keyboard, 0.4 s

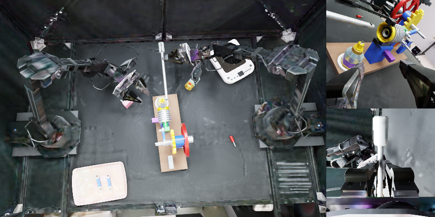R 9 929 435, -96 28 -9, 28 96 6, 6. L -82 949 281, 80 14 -58, -43 -55 -72, 54. Camera 1053, 0 97 23, 100 0 0

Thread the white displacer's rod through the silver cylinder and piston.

R> a11 f7 s6 k1 x6 L> z2
